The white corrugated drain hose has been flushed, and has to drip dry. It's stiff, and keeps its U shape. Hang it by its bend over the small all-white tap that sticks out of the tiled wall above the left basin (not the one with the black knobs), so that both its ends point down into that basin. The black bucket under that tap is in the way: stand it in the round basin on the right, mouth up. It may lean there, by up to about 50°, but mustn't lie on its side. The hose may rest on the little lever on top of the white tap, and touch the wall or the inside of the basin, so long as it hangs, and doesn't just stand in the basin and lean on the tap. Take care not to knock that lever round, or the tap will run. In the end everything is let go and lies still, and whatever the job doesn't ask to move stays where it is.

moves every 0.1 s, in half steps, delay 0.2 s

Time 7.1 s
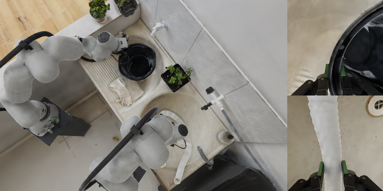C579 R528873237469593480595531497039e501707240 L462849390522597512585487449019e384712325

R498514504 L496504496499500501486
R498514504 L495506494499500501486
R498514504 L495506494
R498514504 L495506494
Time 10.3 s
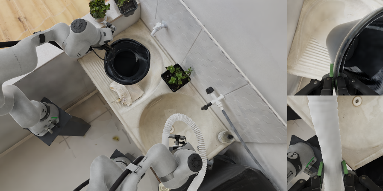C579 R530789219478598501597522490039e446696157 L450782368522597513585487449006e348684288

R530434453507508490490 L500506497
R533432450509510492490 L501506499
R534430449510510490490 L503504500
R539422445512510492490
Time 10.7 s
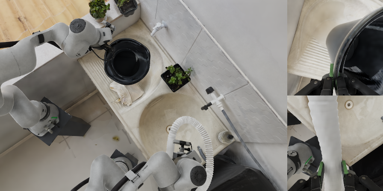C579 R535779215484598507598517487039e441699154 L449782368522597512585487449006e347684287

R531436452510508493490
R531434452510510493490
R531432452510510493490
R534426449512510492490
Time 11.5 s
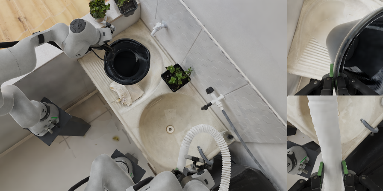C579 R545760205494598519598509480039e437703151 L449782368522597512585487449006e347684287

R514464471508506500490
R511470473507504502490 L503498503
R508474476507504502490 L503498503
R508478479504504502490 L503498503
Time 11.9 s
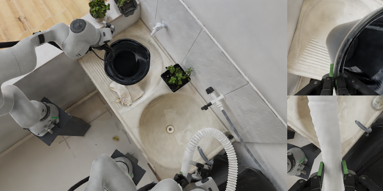C579 R549753202498597523597507477039e436704150 L449783368522597512585487449006e347684287

R506480480 L503498503
R506482480504504502490
R506482480504504502490
R505488482
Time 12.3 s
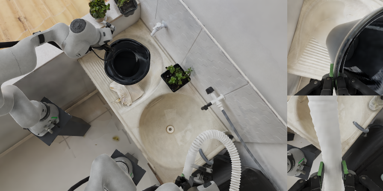C579 R550750201500597524597506476039e436704150 L450782368522597512585487449006e348684287

R502492485
R499496487
R499498487
R498500489
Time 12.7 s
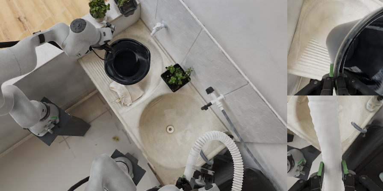C579 R551749200501597525597505475039e437704150 L450782368522597512585487449006e348684287

R498500489
R499500490
R500498494
hold
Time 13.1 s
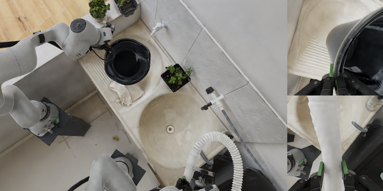C579 R550749198500597526597507475039e437704150 L450782368522597512585487449006e348684287

hold
hold
hold
hold
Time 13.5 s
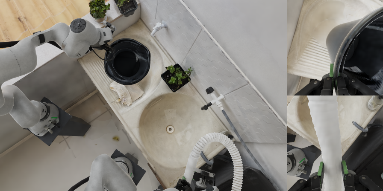C579 R551748198499596527597508475039e437704150 L450782368522597512585487449006e348684287

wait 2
L516496477499504499494
L533494450499508496494
L548490428497512494494
L540490438497510494494
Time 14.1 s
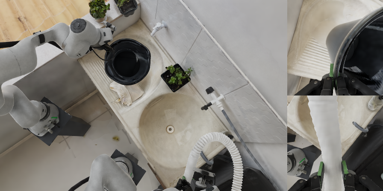C579 R551748199499596527597508475039e437704149 L451782366523597511584486448006e348684287

L539488436499512493494
L538486435499512493494
L542484428499514493494
L530486442500510494494
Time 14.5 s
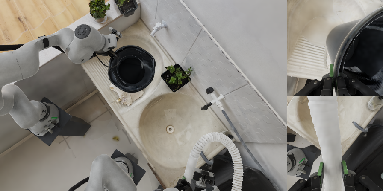C579 R551748198499596526597508475039e437704149 L458782357526596508581483444006e348684286

L532486440499510493494
L535486438499510493494
L542484428499512490494
L533486442499510493494
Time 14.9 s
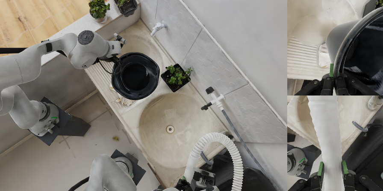C579 R551748198499597526597507475039e437704149 L466780346529595505576480439006e349684285

L536488439500510494494
L539488439500510494494
L549488432499510493494
L539492448499508493494
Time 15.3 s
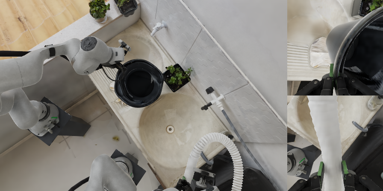C579 R551748198499597526597507475039e437704149 L471779338532595502572477435006e349684284

L544494445499508493494
L550498445499508493494
L560498436499508493494
L550500451497506494494
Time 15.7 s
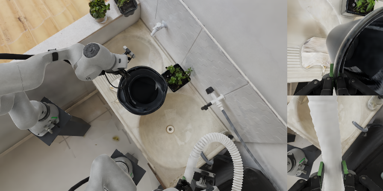C579 R551748198499597526597507475039e437704149 L478778327536593500567474431006e350684283

L554502447497506494494
L558502445496504496494
L566500439497506494494
L555500451496502496494
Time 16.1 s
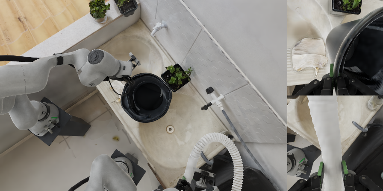C579 R551748198499597526597507475039e437704149 L484777319538593497563472427006e353685284

L558500448496502496494
L561502446496502496494
L570502437497502494494
L557502450
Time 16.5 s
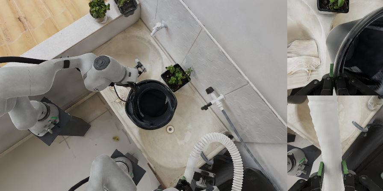C579 R551748198499597526597507475039e437704149 L493777310540592494558470424006e357686285

L558502448499502496494
L561502448499502496494
L569502442499504496494
L557502455
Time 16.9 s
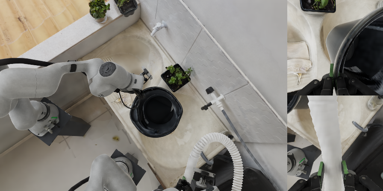C579 R551748198499597526597507475039e437704149 L501777300542590491554467422006e362687286

L561506451499502496494
L565510450499502496494
L573512440500504494494
L560510453
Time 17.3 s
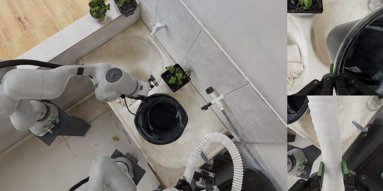C579 R551748198499597526597508475039e437704149 L507777293543590488550465421006e367689287

L560524453499502496494
L560536453499502496494
L564546448499502496494
L552538459
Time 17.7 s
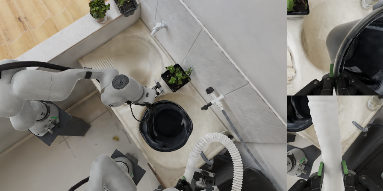C579 R551748198499597526597508475039e437704149 L515780285544589486546464419006e373691288

L548552466499500496494
L542564475
L539578474499500496494
L530562480
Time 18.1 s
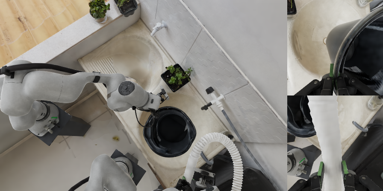C579 R551748198499597526597508475039e437704149 L521787279545588484543463418006e380695289

L523568487
L519572494
L514582498
L510566496
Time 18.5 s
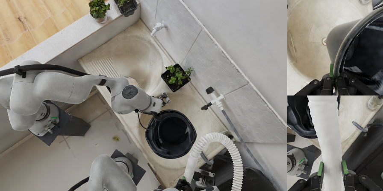C579 R551748198499597526597508475039e437704149 L524799276545587482543461418006e387700291

L506572497
L501578501
L498588504
L497570503
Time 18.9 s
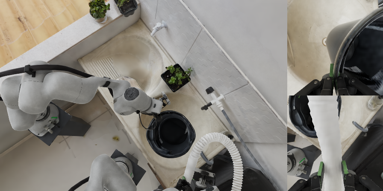C579 R551748198499597526597508475039e437704149 L525810276545587482543461419006e393705293

L497574503
L496576501504502496494
L496586501504502496494
L494568500504502496494
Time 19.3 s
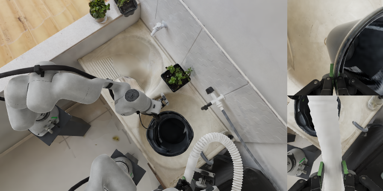C579 R551748198499597526597508475039e437704149 L525821277545587482544461419006e397709294

L494574500
L496576501
L497580500
L499568499
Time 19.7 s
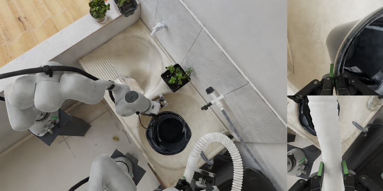C579 R551748198499597526597507475039e437704149 L524834278546587482544461419006e402715296

L500562497
L504550496
L507542496
L509536495
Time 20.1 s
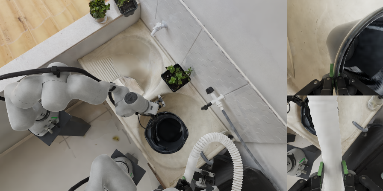C579 R551748198499597526597507475039e437704149 L522844279545587483544461419006e405720297

L509530495
L509526495
L509522495
L509520495
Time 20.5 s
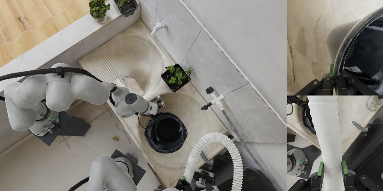C579 R551748198499597526597507475039e437704149 L522850280545587483544461419006e408724298

L507518493
L506518495
L506512492
L506508492
